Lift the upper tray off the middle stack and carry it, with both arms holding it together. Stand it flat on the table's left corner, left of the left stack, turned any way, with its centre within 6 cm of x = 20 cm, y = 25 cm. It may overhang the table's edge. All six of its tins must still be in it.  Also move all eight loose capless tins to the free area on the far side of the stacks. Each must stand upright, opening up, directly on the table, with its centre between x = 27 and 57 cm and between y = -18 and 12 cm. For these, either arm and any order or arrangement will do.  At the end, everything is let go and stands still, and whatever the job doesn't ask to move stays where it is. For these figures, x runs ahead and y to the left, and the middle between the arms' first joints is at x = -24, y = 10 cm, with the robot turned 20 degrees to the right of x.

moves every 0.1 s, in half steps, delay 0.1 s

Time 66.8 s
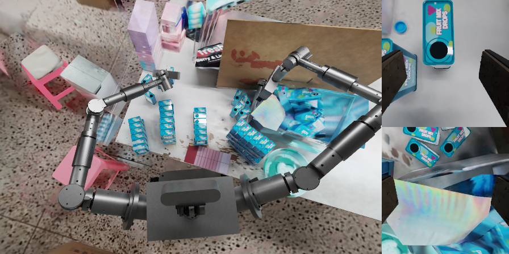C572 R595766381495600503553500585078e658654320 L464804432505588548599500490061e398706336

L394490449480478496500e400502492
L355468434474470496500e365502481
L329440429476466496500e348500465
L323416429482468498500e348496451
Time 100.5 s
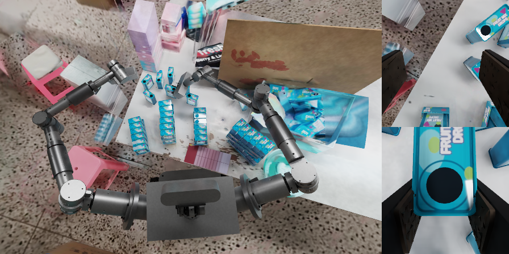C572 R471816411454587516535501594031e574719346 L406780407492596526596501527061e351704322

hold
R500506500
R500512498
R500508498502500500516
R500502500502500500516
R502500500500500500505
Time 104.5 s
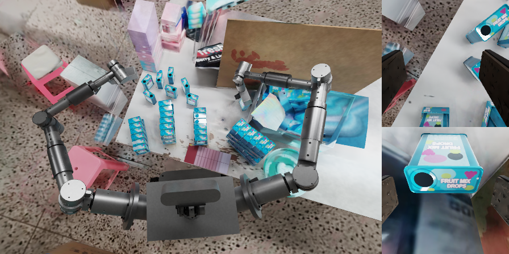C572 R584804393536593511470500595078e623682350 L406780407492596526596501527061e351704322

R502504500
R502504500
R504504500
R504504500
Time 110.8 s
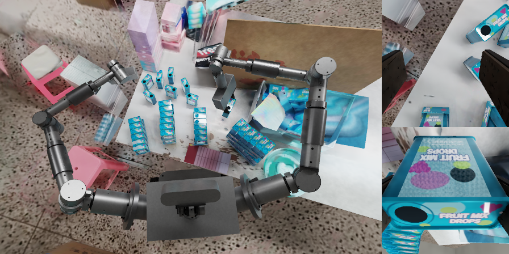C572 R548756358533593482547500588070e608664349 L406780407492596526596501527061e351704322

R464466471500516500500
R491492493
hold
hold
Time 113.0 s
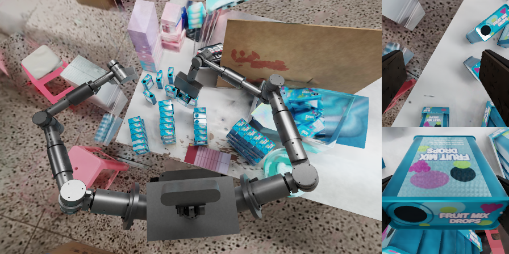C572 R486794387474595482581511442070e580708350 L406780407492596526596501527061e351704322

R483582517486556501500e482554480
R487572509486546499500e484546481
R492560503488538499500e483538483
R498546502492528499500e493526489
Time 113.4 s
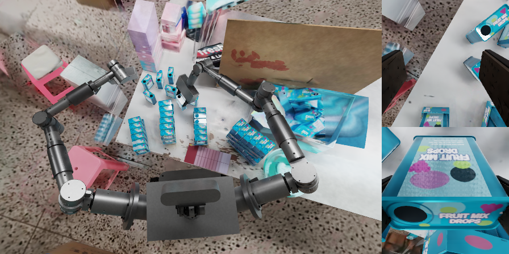C572 R482810390467593484551503414070e575718346 L406780407492596526596501527061e351704322

R500526500496514500500e495514494
R498510500e496506496
hold
hold
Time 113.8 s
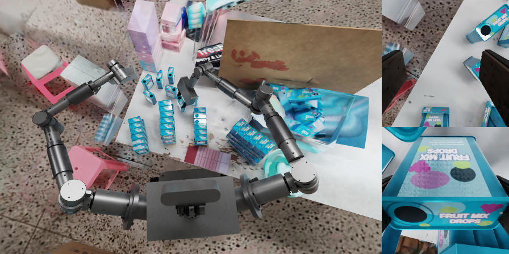C572 R482815390466593484543500410070e575722345 L406780407492596526596501527061e351704322

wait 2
R500506496
R501514492
R500510496500500500514
R500502500500500500509
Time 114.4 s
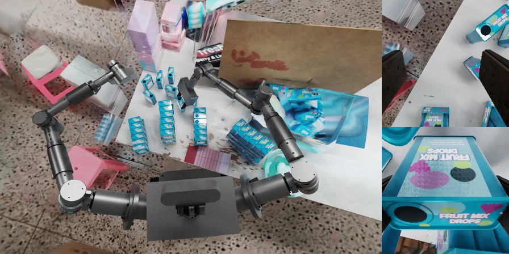C572 R482816390466593485542501409073e575722345 L406780407492596526596501527061e351704322

hold
hold
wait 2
R500480500
R500460500
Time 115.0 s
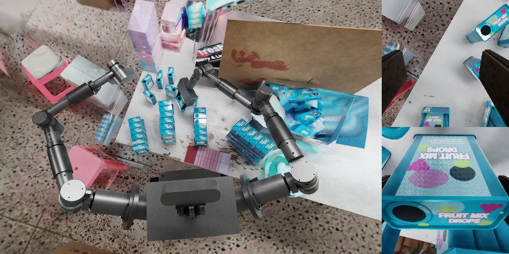C572 R481816389465593484542500409078e575722345 L406780407492596526596501527061e351704322

R500438500
R502422502
R500420502
R500422504
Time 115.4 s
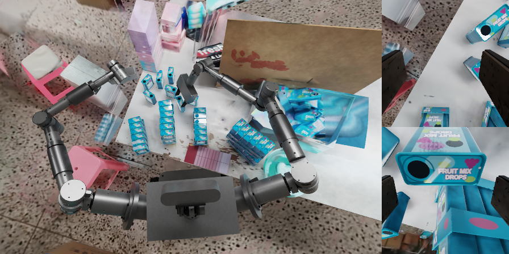C572 R481803389466593484542500409078e579717348 L406780407492596526596501527061e351704322

R500456502
R502490502
hold
hold
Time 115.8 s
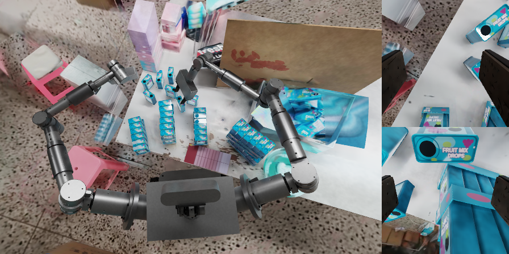C572 R481794389465592484543501410078e581713349 L406780407492596526596501527061e351704322

hold
hold
hold
hold
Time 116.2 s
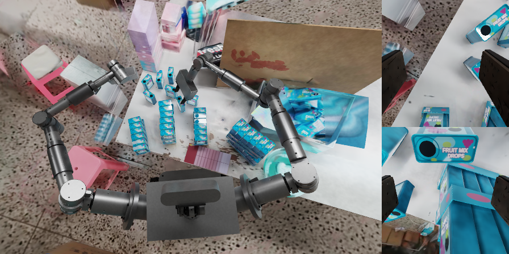C572 R481794389465592484543501410078e581713349 L406780407492596526596501527061e351704322

hold
hold
hold
hold
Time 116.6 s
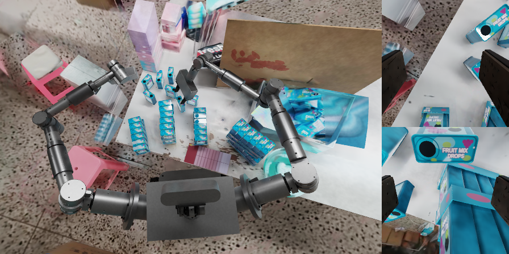C572 R481794389465592484543501410078e581713349 L406780407492596526596501527061e351704322

hold
hold
hold
hold
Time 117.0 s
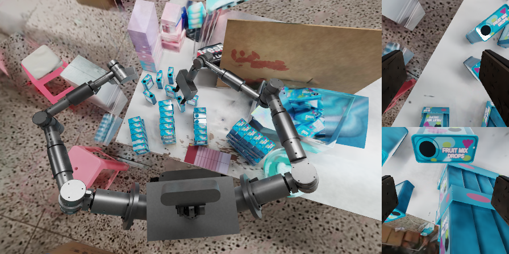C572 R481794389465592484543501410078e581713349 L406780407492596526596501527061e351704322

done
